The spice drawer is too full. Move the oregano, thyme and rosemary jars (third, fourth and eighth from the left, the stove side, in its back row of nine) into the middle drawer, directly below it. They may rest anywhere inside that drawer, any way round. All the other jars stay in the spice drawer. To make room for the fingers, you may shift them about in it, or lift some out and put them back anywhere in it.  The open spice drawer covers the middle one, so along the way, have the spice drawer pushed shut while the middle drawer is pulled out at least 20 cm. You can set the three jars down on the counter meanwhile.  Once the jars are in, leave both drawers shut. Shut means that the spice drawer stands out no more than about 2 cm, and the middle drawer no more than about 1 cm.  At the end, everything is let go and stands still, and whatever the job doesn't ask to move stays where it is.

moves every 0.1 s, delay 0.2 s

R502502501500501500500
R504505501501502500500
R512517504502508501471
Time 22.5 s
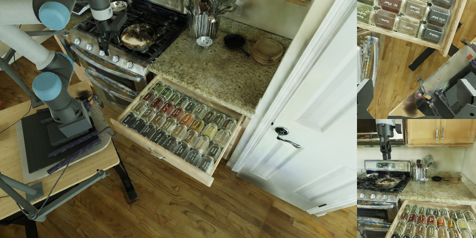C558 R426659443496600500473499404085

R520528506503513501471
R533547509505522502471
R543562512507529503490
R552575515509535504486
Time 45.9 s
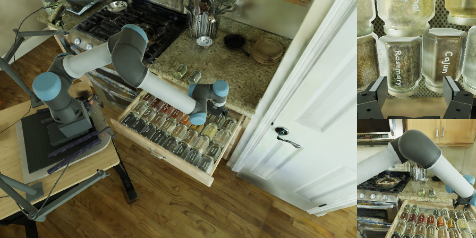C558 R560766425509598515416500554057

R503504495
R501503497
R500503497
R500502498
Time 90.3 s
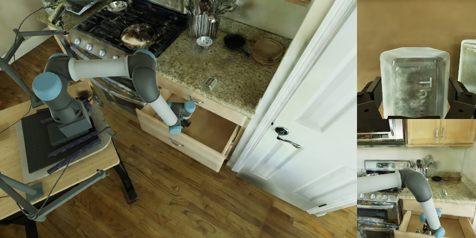C558 R502849458478597514418474551062

R497515503
R497510503
R497506503500500501523
R497504503500500501523
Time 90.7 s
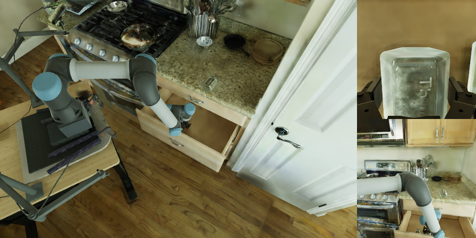C558 R502854458478597514418474551062

R497503503500500501523
R497503503500500500523
R498502502500500500517
R498502501
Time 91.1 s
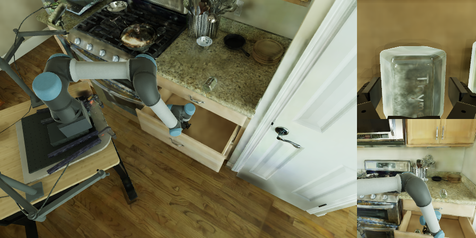C558 R502854459478597514418474551075

hold
hold
hold
hold
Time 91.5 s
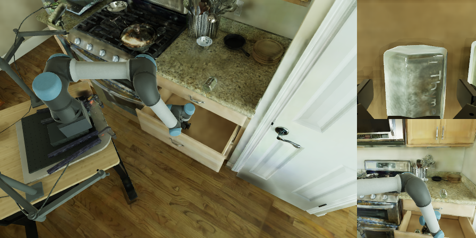C558 R501855459478597514418474551085

hold
R500495499
R500491499
R500474498
R501457497
R505436494
R509420491
R514407487
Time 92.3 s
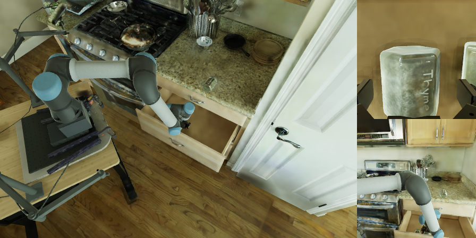C558 R500849459477596514418473551085

R518398484
R521393481
R523390480
R525388480499500498500
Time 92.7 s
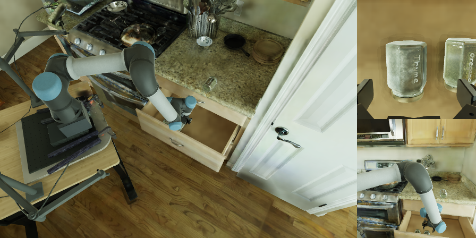C558 R503830457477596514418473551085

R525387481498500496500
R526387482496500494500
R526386483495500492500
R526386484494500490500
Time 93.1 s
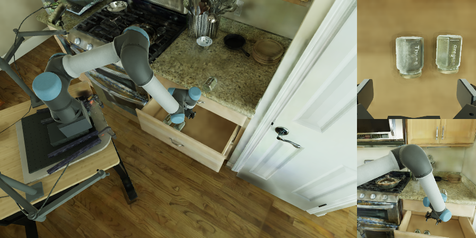C558 R509801452479597513418475551085

R526386484494500490500
R526386484494500489500
R526387484493500489500
R527388486493500489500
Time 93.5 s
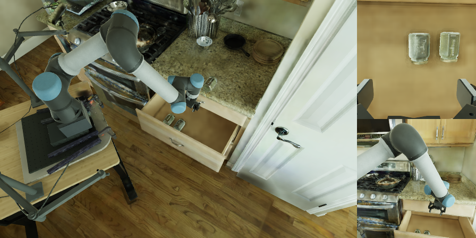C558 R515775449487599508416484552085

R528389488493500490500
R535401502495500491500
R542413515496500493500
R553431536497500495500
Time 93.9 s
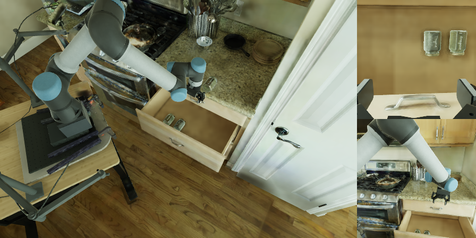C558 R522750446495600503415494552085

R562445553498500496500
R564457561
R564467565
R551477554
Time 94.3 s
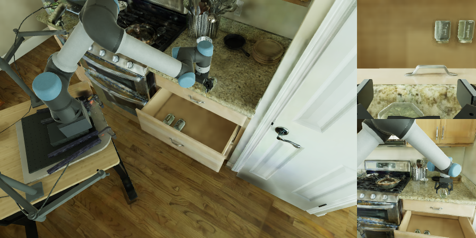C558 R533735453499600501415499552085

R538484542
R524490527
R514494516
R507496508
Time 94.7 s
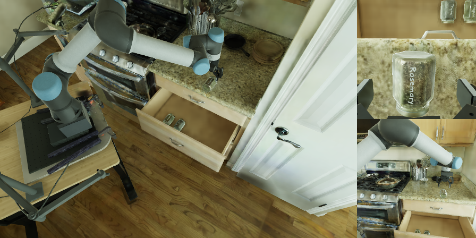C558 R546729467500600500415500552085

R504498504
R502498502
hold
hold
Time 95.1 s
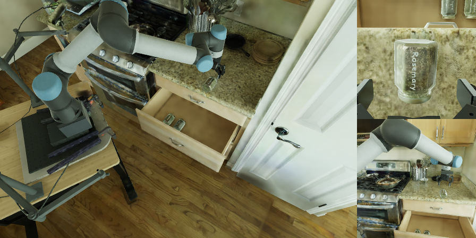C558 R548728469500600500415500552085

hold
hold
hold
hold
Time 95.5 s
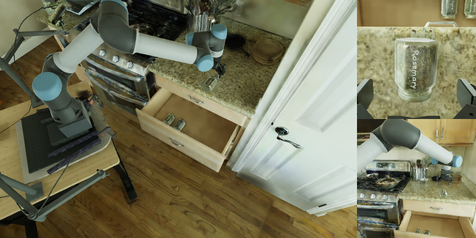C558 R548728469500600500415500552085

R500509500500501500500
R500517500500502500500
R500531500500503500500
R499543500500503500500
R499549500
R499552500
R498547500
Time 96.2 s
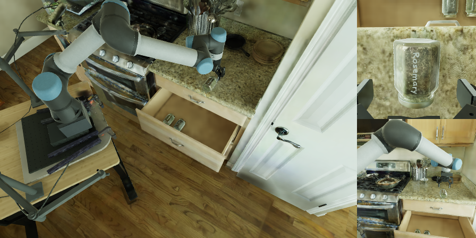C558 R549735469500600500416500554085

R498542500
R498530500
R498520500
R498512500500501501460
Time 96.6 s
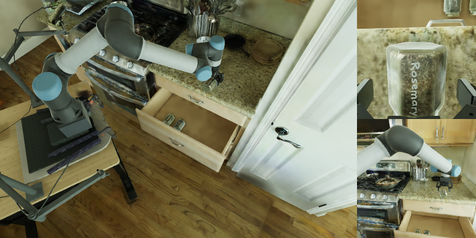C558 R549745469500600500416500555085

R498506500500501501460
R499503500500501501460
hold
R500499500500500500460
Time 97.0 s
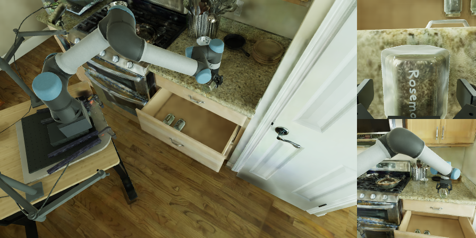C558 R548749469500600500417500555078

R500498500500500500460
R500498500500500500460
R500498500500500500460
R500498500
